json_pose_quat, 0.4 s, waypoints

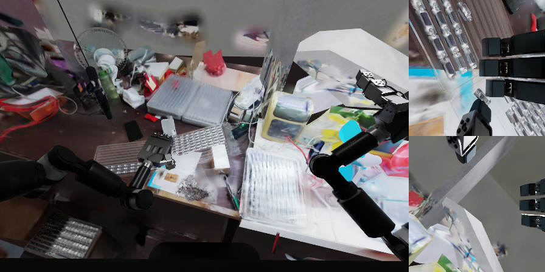R 526 -475 530, 97 20 -13, -21 98 -5, 114, tips -112 -40 144, -161 -173 131, -136 -195 131, -110 -215 123. L 600 175 13, 5 -1 -100, 92 40 4, 7, tips -109 72 125, -90 88 115, -61 98 114, -40 119 108. Base. Camera 42 1 805, 67 0 -74, 1 -100 0
{"right": {"position": [0.526, -0.475, 0.530], "rotation": [0.657, -0.095, 0.746, 0.049], "gripper": 0.114, "thumb": [-0.112, -0.040, 0.144], "index": [-0.161, -0.173, 0.131], "middle": [-0.136, -0.195, 0.131], "ring": [-0.110, -0.215, 0.123]}, "left": {"position": [0.600, 0.175, 0.013], "rotation": [0.027, 0.549, 0.835, 0.009], "gripper": 0.007, "thumb": [-0.109, 0.072, 0.125], "index": [-0.090, 0.088, 0.115], "middle": [-0.061, 0.098, 0.114], "ring": [-0.040, 0.119, 0.108]}, "base": [0.000, 0.000, 0.000]}

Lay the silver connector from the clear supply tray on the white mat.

{"right": {"position": [0.526, -0.475, 0.529], "rotation": [0.659, -0.092, 0.745, 0.049], "ring": [-0.109, -0.214, 0.123]}, "left": {"position": [0.599, 0.174, 0.013], "rotation": [0.024, 0.548, 0.836, 0.009], "gripper": 0.006, "thumb": [-0.110, 0.072, 0.125], "index": [-0.091, 0.089, 0.113], "middle": [-0.062, 0.100, 0.116], "ring": [-0.042, 0.121, 0.109]}, "base": [0.000, 0.000, -0.001]}
